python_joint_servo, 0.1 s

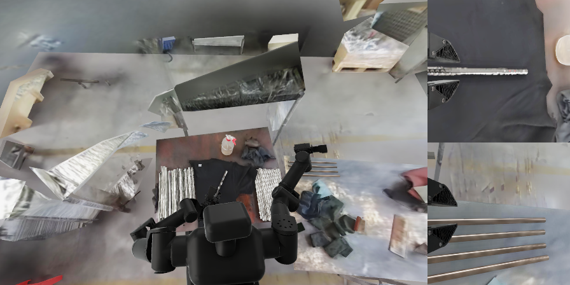R joints -40 -16 -41 -57 -46 31 -68, 473 -646 85, 5 -50 -86, -99 8 -11, 26. L joints -6 39 -57 -125 60 41 48, 286 6 28, 52 -34 -78, -47 -88 7, 28. Camera 61 35 1336, 42 -2 -91, -6 -100 0
right.servo_j([-0.692, -0.279, -0.719, -1.001, -0.801, 0.546, -1.194])
right.gripper.move(0.026)
left.servo_j([-0.103, 0.677, -0.991, -2.182, 1.050, 0.707, 0.840])
left.gripper.move(0.028)

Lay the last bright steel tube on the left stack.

right.gripper.move(0.028)
left.servo_j([-0.095, 0.665, -1.011, -2.130, 1.011, 0.675, 0.807])
left.gripper.move(0.027)
